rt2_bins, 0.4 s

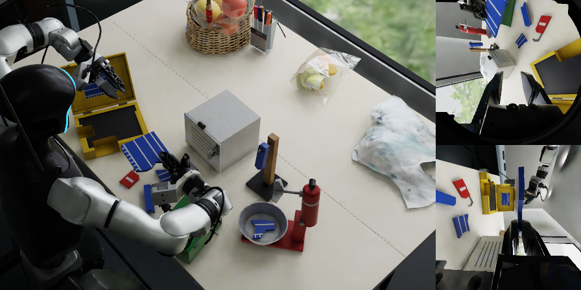R 250 -63 152, 1 100 -1, -1 1 100, 6. L 272 151 183, 24 -76 -60, -35 50 -79, 31. Camera -203 -794 1200, 42 49 -76, 77 -64 0

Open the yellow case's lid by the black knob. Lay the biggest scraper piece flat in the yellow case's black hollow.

0 128 128 128 128 127 129 255 119 88 117 69 98 80 160
